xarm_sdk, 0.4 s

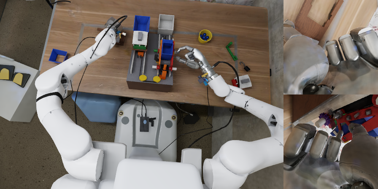R 507 -112 184, 6 95 -31, -99 11 13, 19, tips -59 -146 234, -56 -174 235, -29 -143 139, -8 -144 134, 11 -149 126. L 669 278 44, 6 54 -84, 100 -9 1, 93, tips -79 116 219, -80 226 219, -33 153 124, -12 156 120, 8 161 112. Camera 107 43 1037, 20 2 -98, 8 -100 0
right.set_servo_cartesian([506.8, -112.2, 184.4, 157.5, 70.4, -117.6])
right.set_gripper_position(172)
right.move_thumb(-58.7, -146.2, 234.4)
right.move_index(-56.1, -173.5, 234.9)
right.move_middle(-29.1, -142.9, 139.1)
right.move_ring(-8.3, -143.5, 134.2)
right.move_little(11.3, -148.8, 126.0)
left.set_servo_cartesian([668.6, 277.6, 43.7, 179.1, -33.0, 85.1])
left.set_gripper_position(828)
left.move_thumb(-78.7, 115.5, 219.0)
left.move_index(-80.2, 226.2, 219.2)
left.move_middle(-32.9, 153.4, 123.6)
left.move_ring(-11.7, 155.8, 120.0)
left.move_little(8.2, 161.3, 112.3)

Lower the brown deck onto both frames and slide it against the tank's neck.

right.set_servo_cartesian([507.6, -121.4, 170.0, 157.0, 68.7, -119.4])
right.set_gripper_position(187)
right.move_thumb(-58.9, -146.0, 234.5)
right.move_index(-56.1, -173.4, 234.9)
right.move_little(11.3, -148.9, 126.0)
left.set_servo_cartesian([669.3, 287.4, 27.8, 181.0, -32.7, 83.9])
left.set_gripper_position(850)
left.move_thumb(-78.6, 115.7, 219.0)
left.move_index(-80.1, 225.9, 219.3)
left.move_ring(-11.7, 156.0, 119.8)
